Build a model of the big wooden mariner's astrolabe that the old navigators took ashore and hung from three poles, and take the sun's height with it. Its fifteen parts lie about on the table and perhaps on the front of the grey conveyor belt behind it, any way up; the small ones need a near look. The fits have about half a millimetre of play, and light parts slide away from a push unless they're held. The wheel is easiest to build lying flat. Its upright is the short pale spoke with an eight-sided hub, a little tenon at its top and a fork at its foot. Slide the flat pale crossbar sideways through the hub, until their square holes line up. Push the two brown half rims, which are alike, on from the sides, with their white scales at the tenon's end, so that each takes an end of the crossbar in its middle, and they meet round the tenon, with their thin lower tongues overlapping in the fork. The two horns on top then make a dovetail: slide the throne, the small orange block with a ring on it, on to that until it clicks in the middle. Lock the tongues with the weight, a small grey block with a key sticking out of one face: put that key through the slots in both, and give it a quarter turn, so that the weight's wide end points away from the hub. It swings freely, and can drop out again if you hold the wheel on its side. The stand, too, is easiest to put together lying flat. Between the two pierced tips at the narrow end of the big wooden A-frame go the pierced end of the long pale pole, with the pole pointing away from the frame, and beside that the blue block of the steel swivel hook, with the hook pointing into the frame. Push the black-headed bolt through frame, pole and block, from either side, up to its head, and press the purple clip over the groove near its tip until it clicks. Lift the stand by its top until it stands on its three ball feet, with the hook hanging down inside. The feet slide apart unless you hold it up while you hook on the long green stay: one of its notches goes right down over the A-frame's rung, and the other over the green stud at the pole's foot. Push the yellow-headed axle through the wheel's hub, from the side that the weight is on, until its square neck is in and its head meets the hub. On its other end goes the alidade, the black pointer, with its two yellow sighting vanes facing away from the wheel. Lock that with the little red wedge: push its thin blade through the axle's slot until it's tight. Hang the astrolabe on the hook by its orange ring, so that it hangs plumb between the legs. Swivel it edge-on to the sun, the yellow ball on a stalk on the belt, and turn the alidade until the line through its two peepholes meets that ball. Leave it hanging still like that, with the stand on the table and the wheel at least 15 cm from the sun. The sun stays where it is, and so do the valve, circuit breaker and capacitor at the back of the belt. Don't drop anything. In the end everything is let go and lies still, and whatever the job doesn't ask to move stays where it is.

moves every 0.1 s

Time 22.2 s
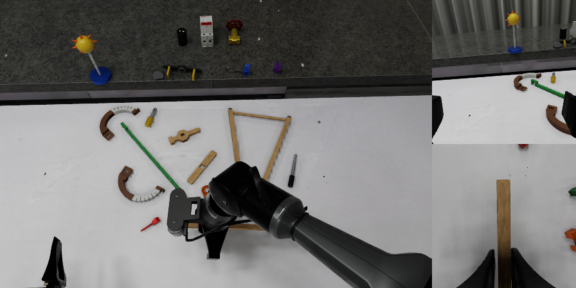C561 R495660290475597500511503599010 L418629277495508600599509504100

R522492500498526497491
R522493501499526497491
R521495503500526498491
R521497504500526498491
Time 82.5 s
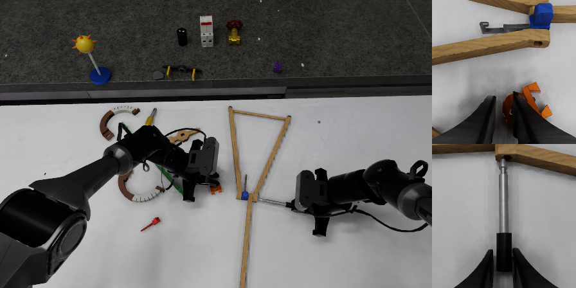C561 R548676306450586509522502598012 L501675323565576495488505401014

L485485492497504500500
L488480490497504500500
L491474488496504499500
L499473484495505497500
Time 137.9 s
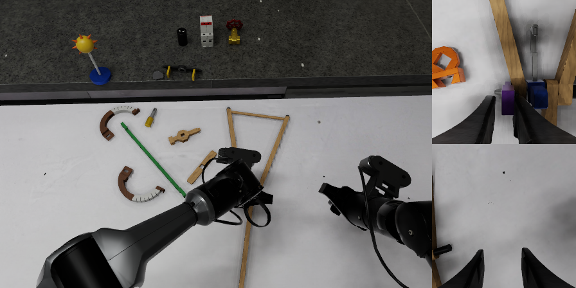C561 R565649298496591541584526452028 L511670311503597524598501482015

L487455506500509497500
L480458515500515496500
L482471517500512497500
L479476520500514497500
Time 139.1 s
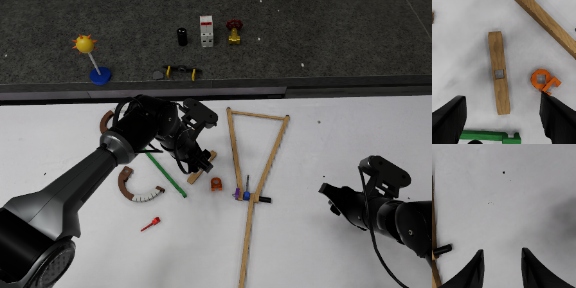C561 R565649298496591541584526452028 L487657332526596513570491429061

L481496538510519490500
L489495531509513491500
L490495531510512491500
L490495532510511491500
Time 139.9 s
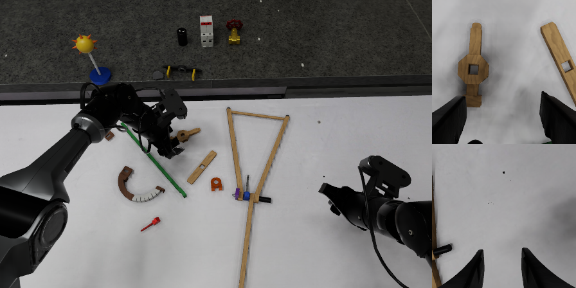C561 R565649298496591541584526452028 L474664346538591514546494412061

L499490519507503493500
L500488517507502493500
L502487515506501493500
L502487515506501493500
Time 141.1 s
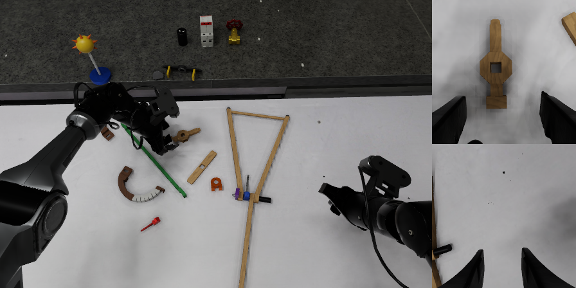C561 R565649298496591541584526452028 L471667351543589516541497409061

L505484507504499495500
L503487506503499497500
L502490504
L501494502
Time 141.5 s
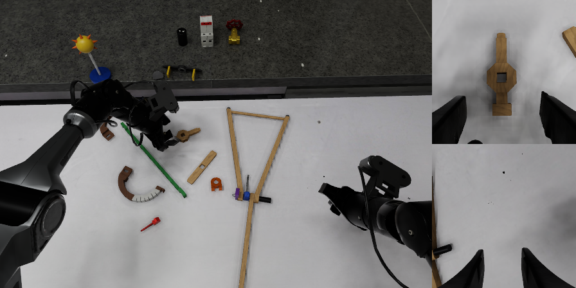C561 R565649298496591541584526452028 L472664353545587519541498409061

L501497500
hold
hold
hold
hold
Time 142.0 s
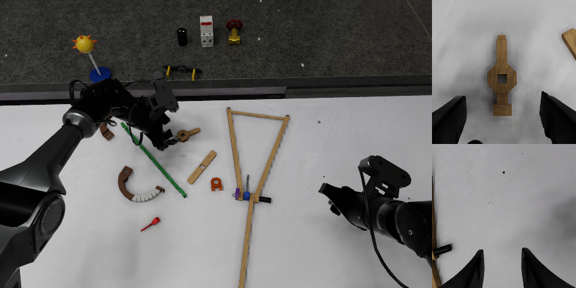C561 R565649298496591541584526452028 L472664353546587519541499409061

L503507501500500500487
L507513503500500500487
L510519504500500500493
L512524504
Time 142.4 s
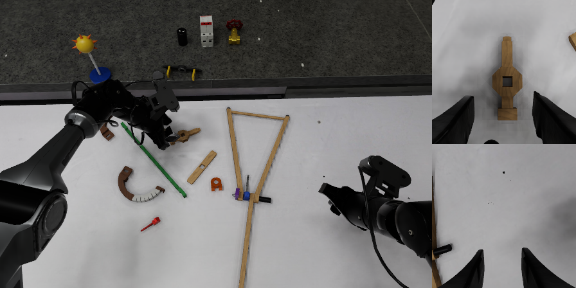C561 R565649298496591541584526452028 L473666355546587521542500409048

L512524502
L511520501
L509516501
L508514502
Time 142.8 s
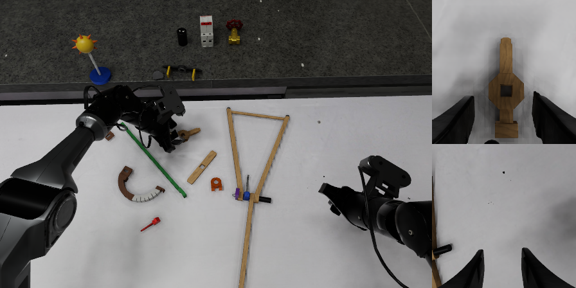C561 R565649298496591541584526452028 L475671356546587520542499409048

L507513501
L507513501
L506511500
L506510500
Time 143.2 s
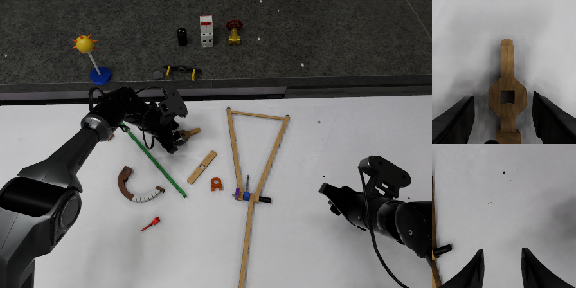C561 R565649298496591541584526452028 L476673356546587520542499409048

L506510500
L505508499
L504507498
L503506498
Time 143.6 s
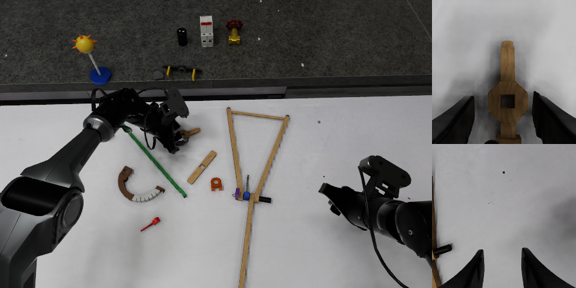C561 R565649298496591541584526452028 L477674357546587521542499409048

L503506498
L503506498
L503506498
L502505498499501500460
L501503499499500500460
L500501500500500500468
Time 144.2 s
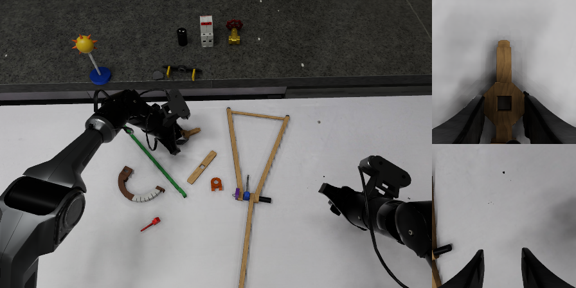C561 R565649298496591541584526452028 L478675356546587520542499409031

L500500500500500500470
L500501500500500500470
L500500500500500500470
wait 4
R497500499500497500514 L499494500
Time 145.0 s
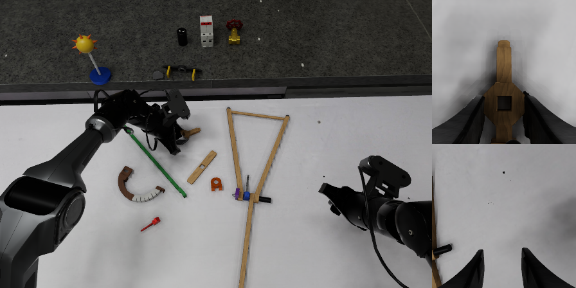C561 R565649298496591541584526452031 L478675356546587520542499409031

R495499499500495500514 L499487500
R489498498501488499507 L501477496501499501490
R483496497501482499500 L503468492501499502490
R480495497501480499500 L509464483503500505490
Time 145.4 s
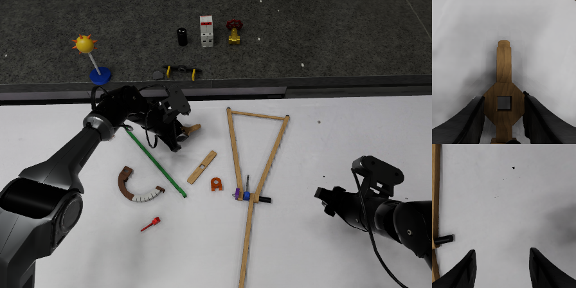C561 R562648298492591541590524463041 L479669356545587522544500410031

R481494497502481499500 L514466474505500506490
R483495497502483499500 L516472470505500507490
R483494497502484499500 L514474470507500507490
R483493497502484500500 L512473471509499506490
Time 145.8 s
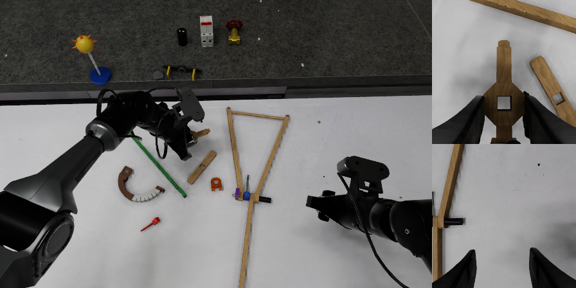C561 R557647297486591540596522482041 L485660345539588525543507410031

R483493496502484500500 L510473471510499506490
R483493496503484500500 L508473471511500505490
R483493496503484500500 L507474470511501504490
R482493496503484500500 L506476471511501503490
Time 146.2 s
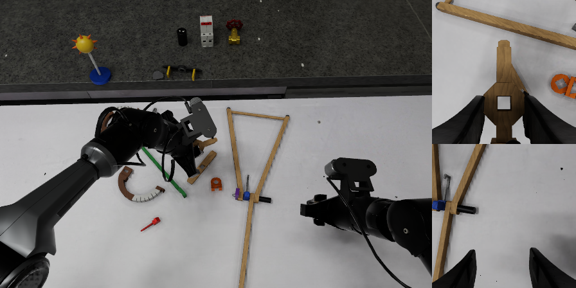C561 R553646297481590538598521500041 L490651333536587533542516411031

R482492495504484500500 L505477470512501502490
R482492495504484501500 L504479470512502502490
R482492495504484501500 L504479470513503501490
R482491495504484501500 L503481470513504500490
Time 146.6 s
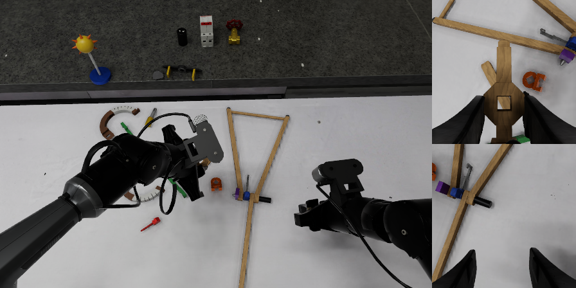C561 R548645296475589537596519518041 L492643320537584540539525412031

R482491495504484501500 L502483469513504500490
R482490495504484501500 L502484469513505499490
R482490494504484502500 L501485469513506498490
R482490494504484502500 L501487469513506497490
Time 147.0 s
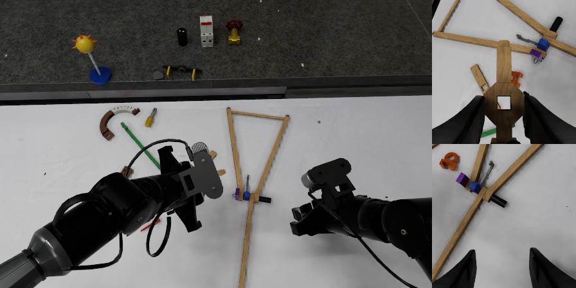C561 R544643295470588536592517536041 L493636306541579546536533413031

R481491493505484502500 L501489469513507497490
R481490493505484502500 L500491468513508496490
R481490493505485502500 L500492467512509495490
R481490493505485502500 L501494467512510494490
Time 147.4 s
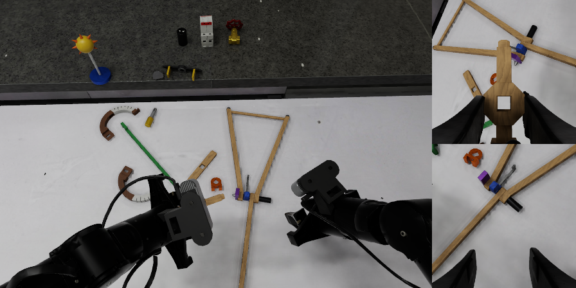C561 R540642293465587534584513553041 L491632292549571550532539414031

R480489493506483502500 L501496466511511494490
R478487492507480502500 L501498466510512494490
R482489493505485503500 L502500478508509496490
R481488492505484503500 L504502487507507497490
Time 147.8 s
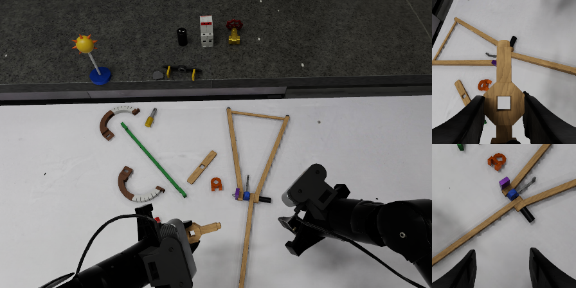C561 R535640292459585532572508569041 L489630280558564550528543414031

R479487491506483504500 L505502492506506498490
R476486489508479503500 L507503496505506499490
R475485488509478504500 L508504500505505500490
R475484488509478504500 L508504503504504501490
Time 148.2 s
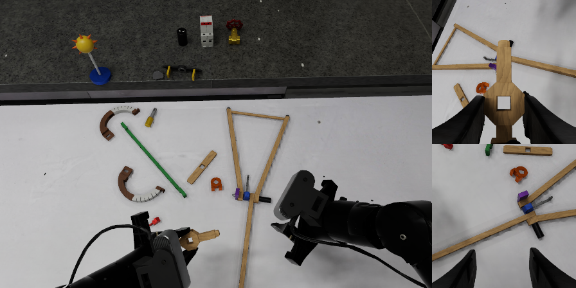C561 R530637290452583530554501584041 L489630278561562550527544414031

R475483488510478504500 L508505504504503501490
R475483488510478504500 L508504505504503502490
R475482487510478505500 L508505505504503502490
R475482487510478505500 L507505504503503502490
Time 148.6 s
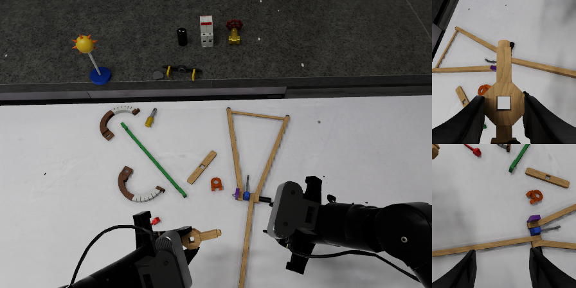C561 R524633288445579527531490594041 L490630278561561551525546415031

R474482486510479505500 L505504503
R475481486511479506500 L503502501
R475480485511479506500
R475479485511479507500
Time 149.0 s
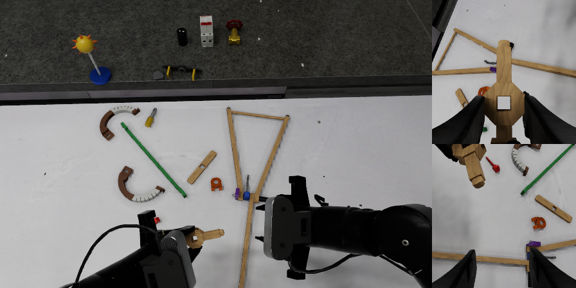C561 R518630285439576523508477597041 L491631279561561551524547415031

R475479484511479507500
R477480484511481507500
R479481485509483507500
R481482486507486507500
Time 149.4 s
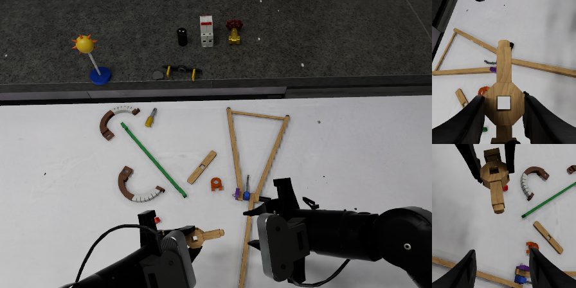C561 R513626282433572519489464593041 L491631279561561551523547415031

R485485488504491507500
R486486489502493507500
R486486489502493507500
R486485489503492507500
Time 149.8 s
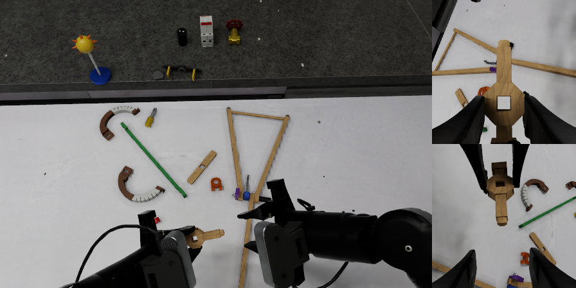C561 R511624281431570518481459589041 L491631279561561551523547415031

R486485489503492507500
R487486489502493507500
R488486489501494507500
R489487490500495506500
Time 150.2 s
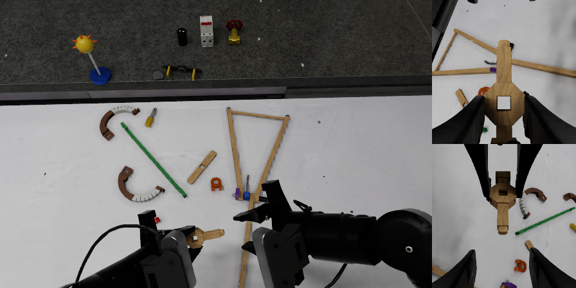C561 R509623280429568517476454586041 L491631279561561551524547415031

R490488490499497506500
R491490491497498506500
R492491492497499506500
R493491492497499506500
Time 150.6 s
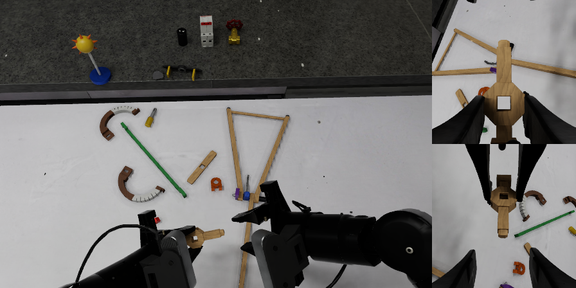C561 R509622280428568516475454585041 L491631279561561551524547415031

R493491492497499506500
R494492493498499505500
R496494496498500504500
R498497498
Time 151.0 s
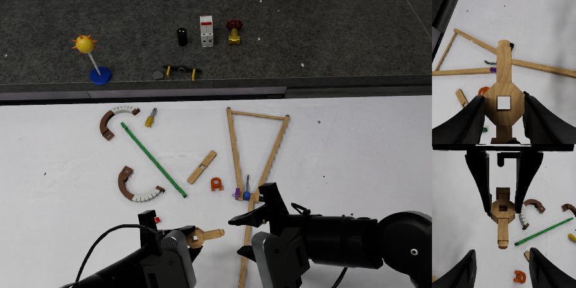C561 R507620278425565514476454586041 L491631279561561551524547415031

hold
hold
hold
hold
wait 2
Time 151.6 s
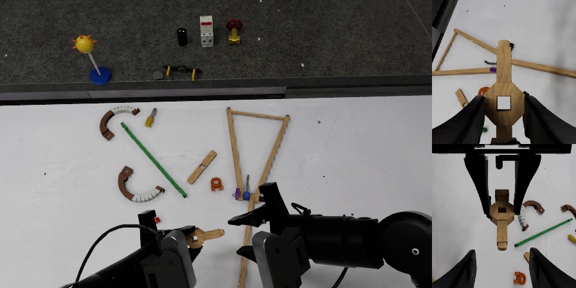C561 R507620278425564514477454586041 L491631279561561551524547415031

R496505501500500500487
R492509502500500500487
R486514504499500500493
R484518505
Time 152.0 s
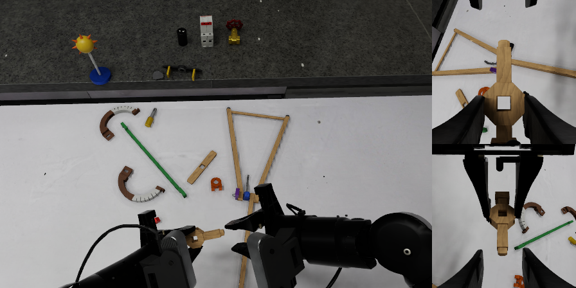C561 R505622278424564514477454586029 L491631279561561551524547415031

R487516505
R489514505
R490512504
R491511503
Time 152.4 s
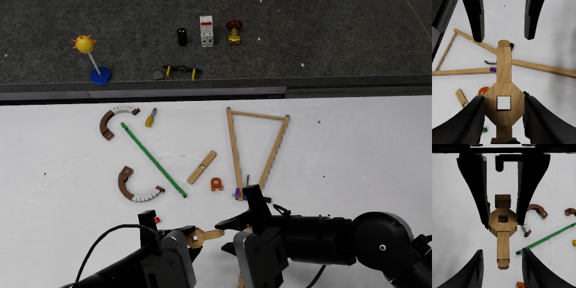C561 R501625279424564514477455586029 L491631279561561551524547415031

R492510503
R492510503
R492510503
R493510502
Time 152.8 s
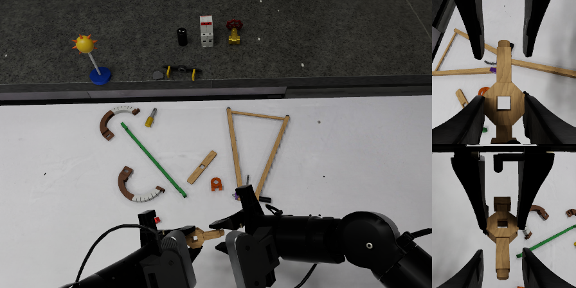C561 R499627279424564513477455586029 L491631279561561551524547415031

R494509502
R495508501
R496507501
R498506501
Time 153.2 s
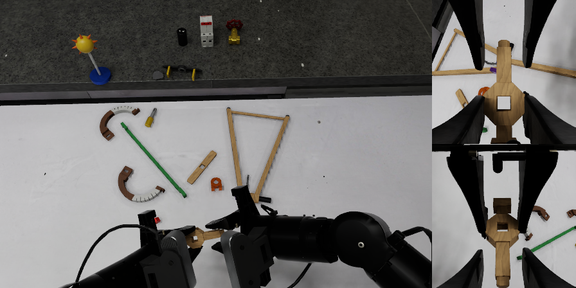C561 R497628280424564514478455586029 L491631279561561551524547415031

R499505501
R499504500
R499504500
R499504500
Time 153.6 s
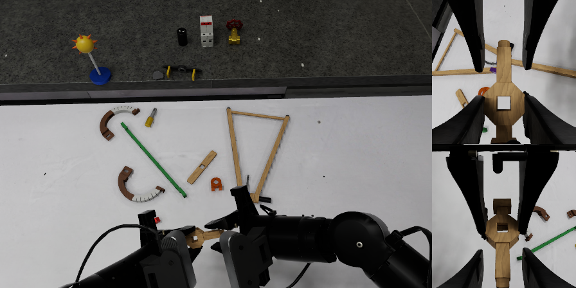C561 R497628280424564514477455586029 L491631279561561551524547415031

R500504500
R500503500
hold
hold
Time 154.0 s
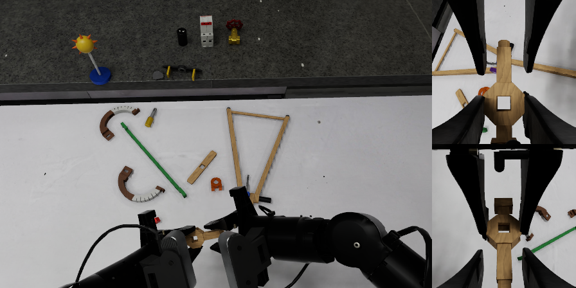C561 R497629280424564514477455586029 L491631279561561551524547415031

hold
hold
R501500500500500500471
R501500500500500500471
R500500500500500500486
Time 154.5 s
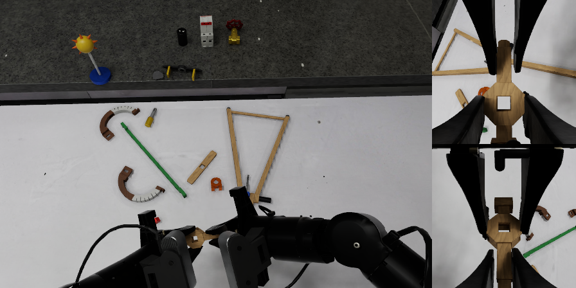C561 R497629280425564514477455586011 L491631279561561551524547415031

R500500500500500500490
R500500500500500500490
R500500500500500500490
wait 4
L500500500500500500514
L500500500500500500511
L500500501500500500508
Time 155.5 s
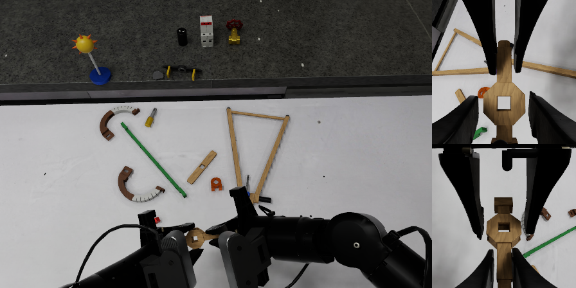C561 R497629280425564514477455586011 L491631279561561551524547415042

hold
hold
hold
L497498497
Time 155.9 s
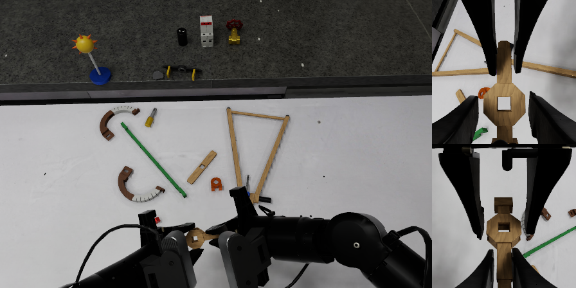C561 R497629280425564514477455586011 L491631279561561551523547415042

L494495495
L488490491
L484485487
L486488487
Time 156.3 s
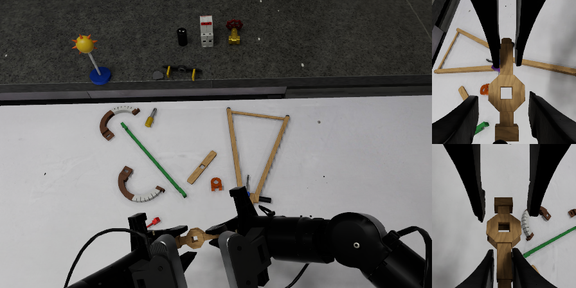C561 R497629280425564514477455586011 L488627277561560551524547415042

L489492489
L494497493
L496500496
L498501498
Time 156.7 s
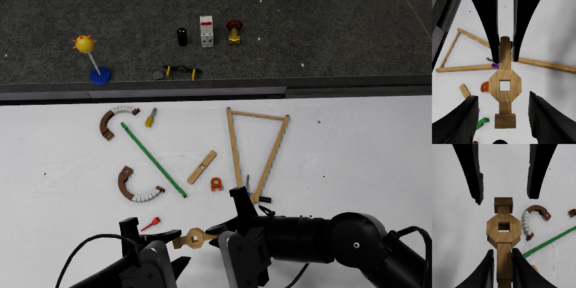C561 R497629280425564514477455586011 L486625275561560551524547415042

L498501498
L498501498
L498501498
L499502499
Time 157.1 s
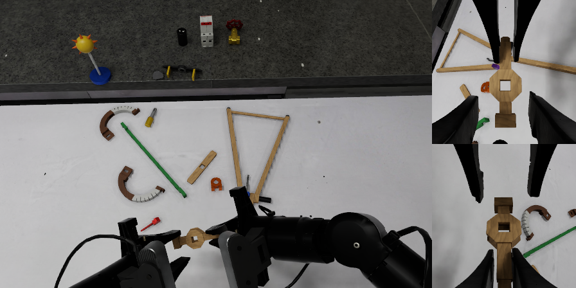C561 R497629280425564514477455586011 L486625275561560551524547415042

L499502499
L499502499
hold
hold
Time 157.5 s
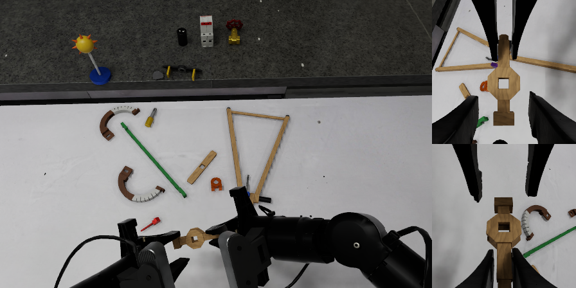C561 R497629280425564514477455586011 L486626274561561551524547415042

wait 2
R499503501499502501490
R496505502497504501490
R492512503493509502490
R487517505489514503490
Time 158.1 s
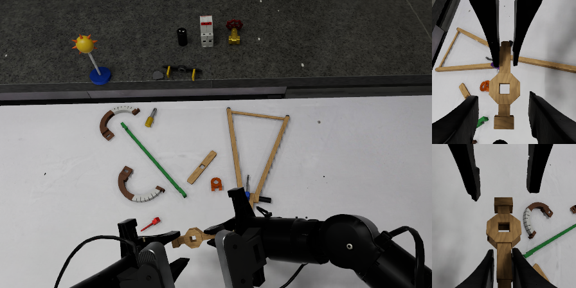C561 R496632280425565515481458589011 L486626274561561551524547415042

R486522505487519503490 L497502504499498501500
R485523506487521503490 L494505509498496502500
R487523506488522504490 L486511518495490503500
R488523506489522504490 L479516527492485505500
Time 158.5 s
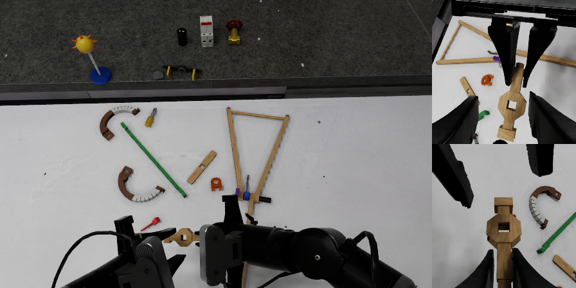C561 R491641281428567521502471596011 L483627277557563552528545415042

R493515505493515503490 L483514522493488504500
R495514504494515503490 L481514522492487504500
R495516503494516503490 L478515525492485504500
R496512503495514502490 L481513521493487504500
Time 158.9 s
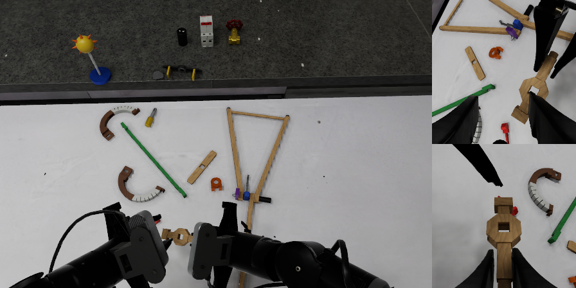C561 R489648282432568528520481596011 L476632284546570554538540417042

R497514504496515503490 L478514521492486504500
R497516504496517503490 L473516522490484503500
R499512504498513502490 L478513518491487502500
R499512504498515503490 L476514516490486502500
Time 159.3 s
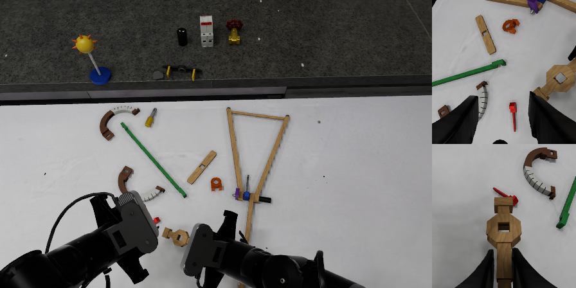C561 R488655282436569534536488592011 L468637290536576554550533420042

R499513503499517505490 L472516517489484503500
R500509503500514504490 L477513514491488502500
R500508503501514506490 L475514513490487502500
R499508503503515506490 L471516513488484501500
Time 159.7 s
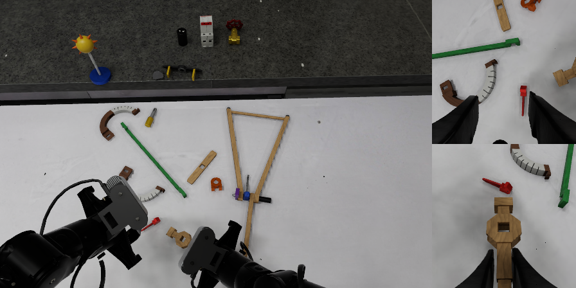C561 R489661281441569542554495584011 L460641294526582551561526426042

R501508503505519509490 L469518516485482501500
R503507504507520510490 L470519517484481500500
R504500505508519512490 L487519524484484498500
R504495506510517513490 L502519529485486497500
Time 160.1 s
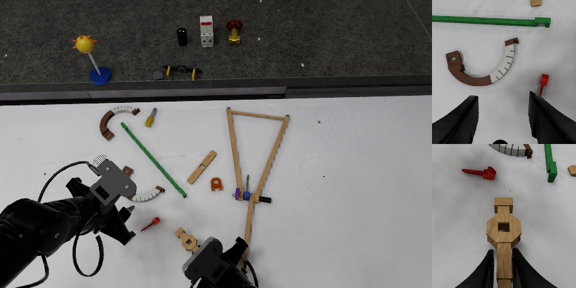C561 R491668279448565556572499569011 L453647302518589542575515435042

R501490506510512511490 L508515524488490497500
R500490506510508510490 L516513519491493497500
R498490506510505510490 L524511517492496497500
R498491505511504510490 L531511518493497497500
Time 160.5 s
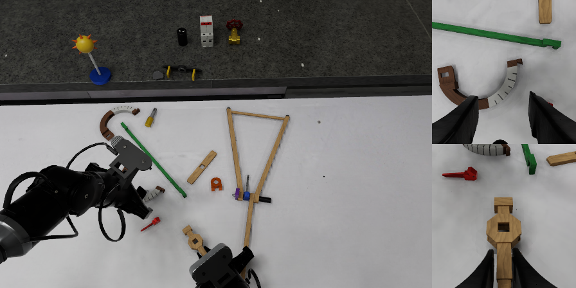C561 R494671279452559565581503558011 L459652311518592536579508439042

R496488505510501508490 L523507510495498498500
R493490504509498506490 L524509508495499498500
R491494504509496504490 L528511509495499498500
R491497504508495504490 L532512510495499498500
